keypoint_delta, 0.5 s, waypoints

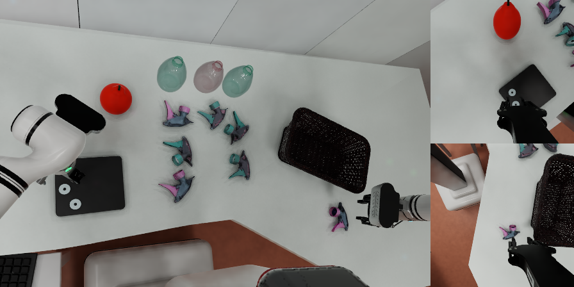R 709 732 67, 13 99 5, 19 -7 98, 40. L -82 808 137, 0 100 0, 87 0 -49, 32. Camera 861, 32 91 28, 94 -34 0

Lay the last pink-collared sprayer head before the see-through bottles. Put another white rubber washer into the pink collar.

R510540494501500495499500505 L500500500496500503504500498
